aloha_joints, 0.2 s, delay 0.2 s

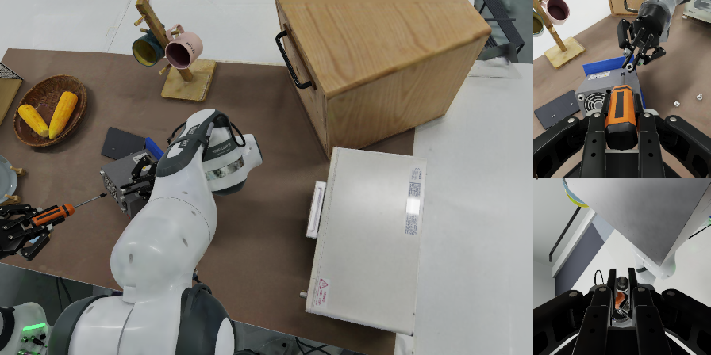R joints 5 18 3 -121 77 83 3, 427 -36 188, -41 91 -5, -71 -36 -60, 14. L joints -22 -41 -14 -146 141 196 -138, 323 58 272, 70 -50 -51, -65 -74 -17, 27. Camera 254 -572 924, 31 24 -92, 20 -96 -18
[-0.386, -0.720, -0.247, -2.555, 2.457, 3.427, -2.407, 0.31, 0.085, 0.313, 0.051, -2.108, 1.335, 1.441, 0.061, 0.16]

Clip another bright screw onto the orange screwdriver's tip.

[-0.389, -0.718, -0.242, -2.555, 2.458, 3.429, -2.406, 0.00, 0.086, 0.298, 0.053, -2.122, 1.337, 1.448, 0.064, 0.00]
